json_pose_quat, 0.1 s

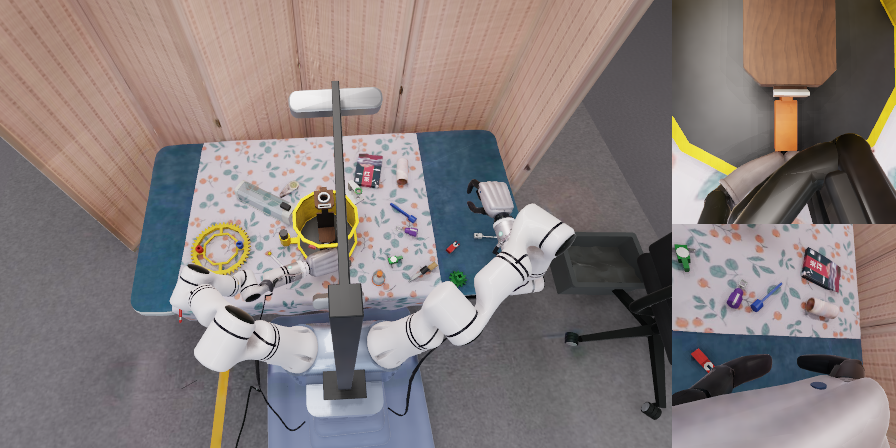R 411 -412 261, 46 47 -75, 86 -4 50, 23, tips -7 99 117, -22 118 147, -26 82 95, -39 82 75, -57 86 66. L 344 26 23, 34 -11 -93, 1 -99 12, 0, tips 11 98 104, 37 111 135, 39 81 90, 54 82 79, 65 87 60. Camera -183 14 1245, 48 -2 -88, -6 -100 -2
{"right": {"position": [0.411, -0.412, 0.261], "rotation": [0.012, 0.630, 0.692, 0.352], "gripper": 0.023, "thumb": [-0.007, 0.099, 0.117], "index": [-0.022, 0.118, 0.147], "middle": [-0.026, 0.082, 0.095], "ring": [-0.039, 0.082, 0.075], "little": [-0.057, 0.086, 0.066]}, "left": {"position": [0.344, 0.026, 0.023], "rotation": [0.060, 0.983, 0.017, 0.173], "gripper": 0.000, "thumb": [0.011, 0.098, 0.104], "index": [0.037, 0.111, 0.135], "middle": [0.039, 0.081, 0.090], "ring": [0.054, 0.082, 0.079], "little": [0.065, 0.087, 0.060]}}

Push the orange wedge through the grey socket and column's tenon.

{"right": {"rotation": [0.013, 0.630, 0.692, 0.351], "gripper": 0.028, "index": [-0.021, 0.117, 0.147]}, "left": {"position": [0.349, 0.027, 0.022], "rotation": [0.059, 0.983, 0.018, 0.171], "index": [0.037, 0.110, 0.135]}}
